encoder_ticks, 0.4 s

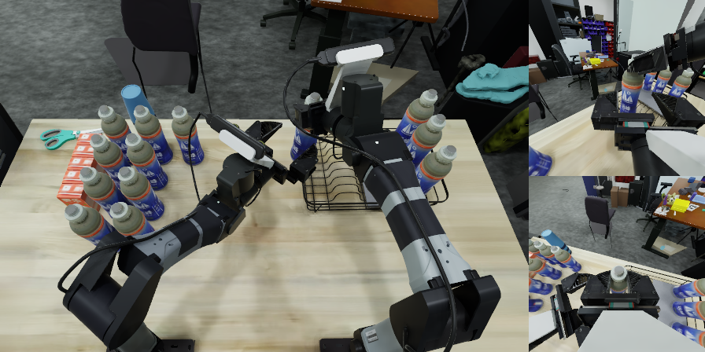R joints 11 94 92 -26 -6 -3, 501 -127 319, 84 27 -47, 30 -95 0, 38. L joints -35 101 60 42 5 -1, 446 -87 267, 77 -64 0, -64 -77 1, 92. Camera -2 -5 848, 50 -2 -86, -1 -100 1
2176,3117,3097,1748,1983,2016,38,1647,3202,2728,2521,2102,2041,92

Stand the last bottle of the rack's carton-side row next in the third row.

2193,3097,3089,1752,1997,2019,0,1643,3229,2762,2511,2100,2039,92
